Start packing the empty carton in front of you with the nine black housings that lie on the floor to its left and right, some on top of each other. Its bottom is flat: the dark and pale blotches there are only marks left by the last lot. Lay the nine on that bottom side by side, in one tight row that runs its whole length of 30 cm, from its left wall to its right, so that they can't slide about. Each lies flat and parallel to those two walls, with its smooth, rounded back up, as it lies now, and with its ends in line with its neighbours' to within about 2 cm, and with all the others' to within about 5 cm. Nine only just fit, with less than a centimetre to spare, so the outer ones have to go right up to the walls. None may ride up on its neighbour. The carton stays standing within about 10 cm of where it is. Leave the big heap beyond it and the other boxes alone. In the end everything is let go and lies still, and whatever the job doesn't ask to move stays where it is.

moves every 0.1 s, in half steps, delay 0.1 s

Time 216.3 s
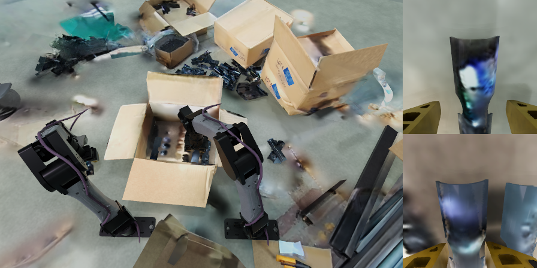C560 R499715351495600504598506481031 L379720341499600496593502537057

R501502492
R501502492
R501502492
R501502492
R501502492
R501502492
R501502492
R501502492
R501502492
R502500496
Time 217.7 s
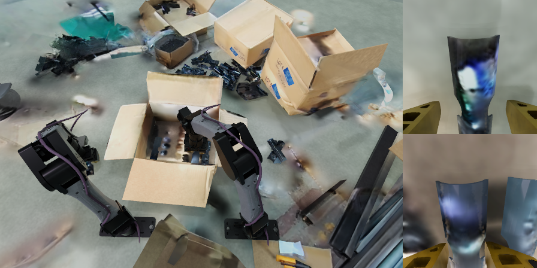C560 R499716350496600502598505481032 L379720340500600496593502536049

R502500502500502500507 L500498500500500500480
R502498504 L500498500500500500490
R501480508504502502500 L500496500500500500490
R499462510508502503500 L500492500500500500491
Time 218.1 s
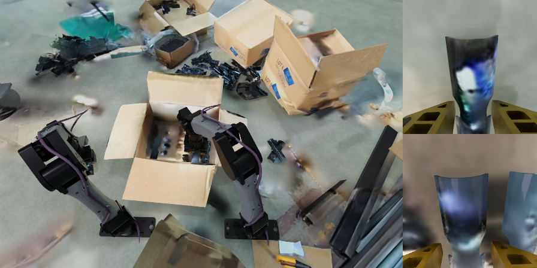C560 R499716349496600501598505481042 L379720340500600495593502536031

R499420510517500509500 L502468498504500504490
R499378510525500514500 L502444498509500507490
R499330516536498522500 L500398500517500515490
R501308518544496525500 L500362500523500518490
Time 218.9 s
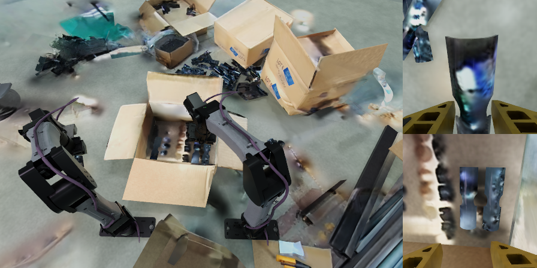C560 R504684348484596521598519489041 L379692341487599511592508537031

R644432520531466486504 L498386504521500519490
R655460513524462476500 L498412504517500515490
R659474513520458473508 L498446504513500509490
R661476515520458469506 L498466506509500507490
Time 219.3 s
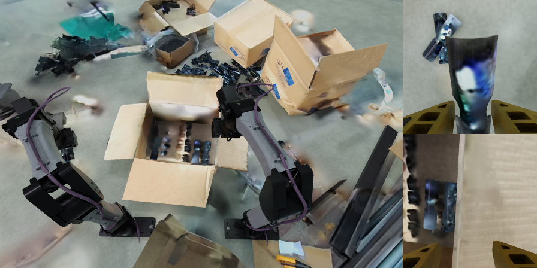C560 R528676350487595528599514500046 L378675341479596520592512538031

R662476517518456469507 L515476511508500505490
R660478517518456467500 L533478516510502503490
R662500519510456467500 L572478523512506501490
R662522521504458468500 L606482529514510497490
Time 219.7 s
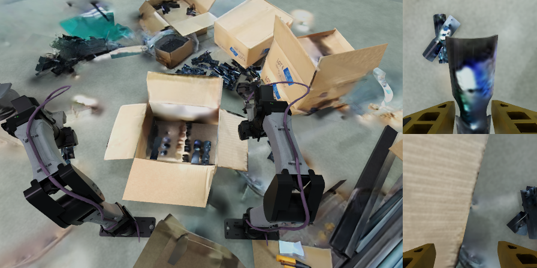C560 R556676350496596527599501513053 L381673341479595521592512537031

R656554523496460474500 L639488533514514493490
R648584526489464481500 L651490534513516489490
R618580524489472487500 L659492537511516487490
R594560524493478490500 L659494537511516485490
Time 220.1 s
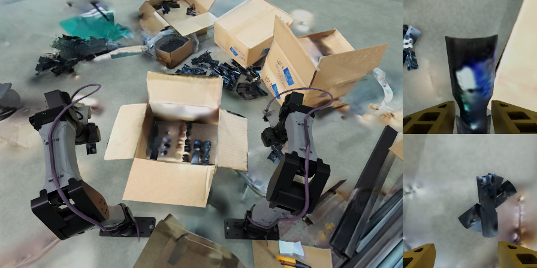C560 R580688349500599516597496526053 L404671346485595527597508525031

R558522526503484492500 L659496537509514483490
R536496528511490491500 L659496535509514483490
R524478532515494491500 L659494535507514483490
R522474533517496491500 L659494539507516483490
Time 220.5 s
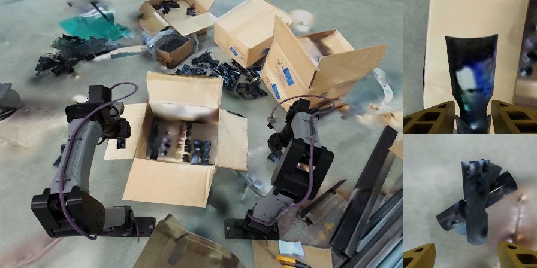C560 R587697348499600508595498532053 L432671351497595530600501509031

R520474531516498493500 L641492542507514485490
R520474531516498493500 L627490543507512487490
R520476529516500493500 L595486540509508489490
R518478525514500493500 L573486535509506491490
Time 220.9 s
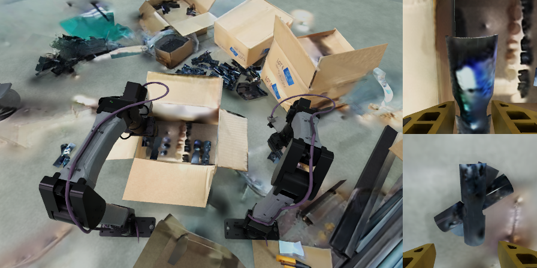C560 R588696350500599510594497533053 L455672354505596528600496496031

R511486515510500495500 L542486527510500493490
R507488510506500498500 L526486522510498493490
R504490506 L515486521510498495490
R502492502 L515488519510498495490
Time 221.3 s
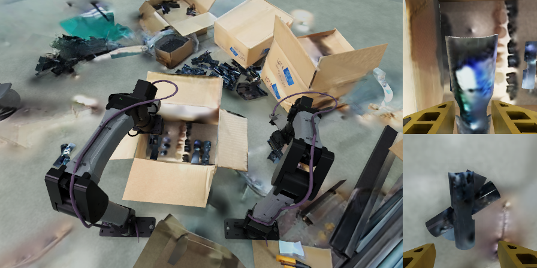C560 R589694352502599514594494533053 L460672356507596527600495495031

R500494500 L515488519510500495490
R498496498 L515488519510500495490
R498498498 L513488517510500495490
L509492513506500498490
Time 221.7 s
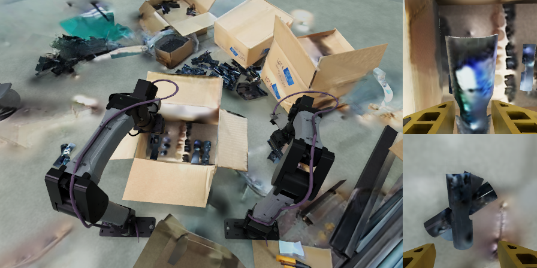C560 R590694353502599515594493533053 L461671357508595529600494495031

L505496508
L502498504
hold
hold
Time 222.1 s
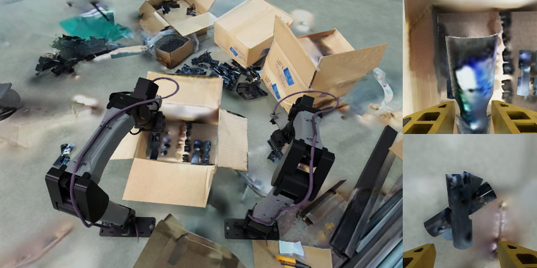C560 R590693353502599516594493533053 L462670358508594532600493495031

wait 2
R498514496496500502500 L502514498496500500490
R500526496492500503500 L502526498492500503490
R500560494483500509500 L504562498480500505490
R500594494473500514500 L506594496469500510490
R502608494469500514500 L508636495459500513490
R502596496473500514500 L508664493453500515490
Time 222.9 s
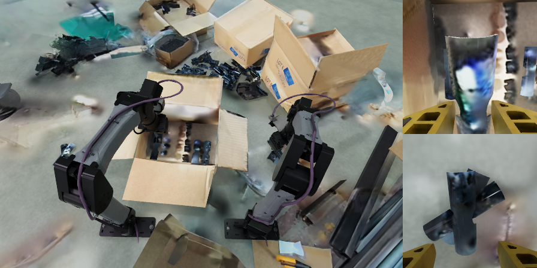C560 R590701352499600508594499533053 L463679359506597523600495495031

R502560502484500507500 L503668492461500513490
R505536508494500502500 L504660494469500510490
R502526506 L499628490480500505490
R502528502 L499602492490500503490
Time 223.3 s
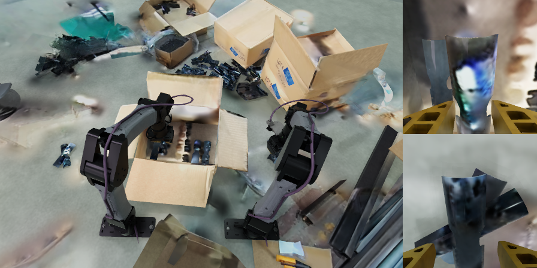C560 R590709352495600501594504533053 L464706359499600502600501495031

R500528498494498502500 L497566486494500502490
R498528494492498505500 L495544482494500502490
R495528490492498505500 L495526482494500502490
R495526492492498505500 L493520478492498503490
